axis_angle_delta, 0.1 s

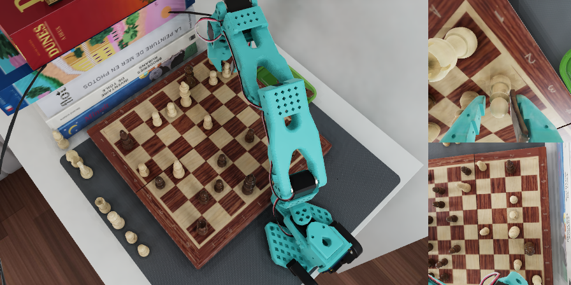R 260 -103 48, 13 -4 -99, -60 -80 -4, 11. Camera -26 180 559, 34 -29 -89, -64 -77 1

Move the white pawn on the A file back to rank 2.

position: 0.1 0.0 0.1; rotation: 0.35 0.89 0.30 0.2; gripper: 2.6
